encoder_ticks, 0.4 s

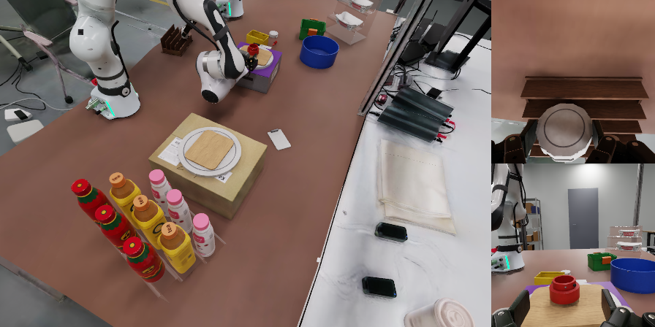R joints 33 24 -13 -137 110 92 -159, 401 -106 177, -4 100 1, 100 4 0, 82. L joints -24 20 -60 -143 -38 150 -59, -40 49 83, -55 -12 -82, 21 -98 0, 62. Camera 846 -1122 841, -22 55 -80, 90 44 6
2419,2322,1905,489,3296,3100,235,82,1778,2280,1371,419,1618,3755,1380,62

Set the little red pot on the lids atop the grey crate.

2419,2322,1905,489,3296,3100,235,82,1752,2298,1382,429,1621,3765,1366,23
